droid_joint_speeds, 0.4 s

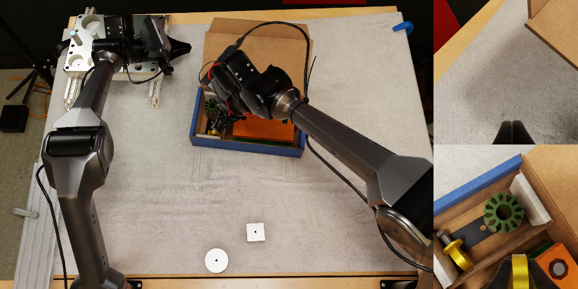R joints 42 114 -93 46 4 -12, 402 53 112, 39 26 -88, 76 -63 16, 9. L joints 2 136 -107 30 57 49, 585 162 77, 34 -83 -44, -92 -38 1, 0. Camera 11 33 853, 37 6 -93, 0 -100 -7

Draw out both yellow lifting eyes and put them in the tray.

[-0.01, 0.28, -0.48, 0.35, -0.28, -0.39, 1.00, 0.00, 0.00, 0.00, 0.00, 0.00, 0.00, 1.00]
